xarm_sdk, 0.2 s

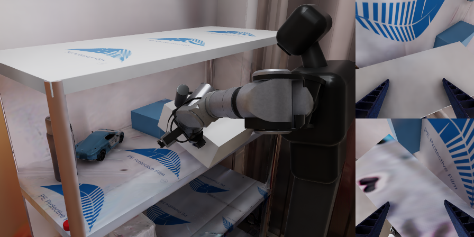R 341 -60 552, 59 77 -22, -38 2 -93, 93. L 363 254 557, 53 -51 -68, 77 -5 64, 92. Camera -204 1081 1027, 55 -75 -38, -81 -59 0
right.set_servo_cartesian([340.7, -59.9, 552.3, -103.4, 17.9, -41.7])
right.set_gripper_position(762)
left.set_servo_cartesian([363.5, 254.2, 557.3, 136.6, 21.4, 66.9])
left.set_gripper_position(759)

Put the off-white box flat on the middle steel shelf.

right.set_servo_cartesian([301.6, -53.1, 560.7, -95.9, 12.1, -35.6])
right.set_gripper_position(761)
left.set_servo_cartesian([323.1, 242.8, 558.8, 127.4, 20.2, 61.0])
left.set_gripper_position(755)
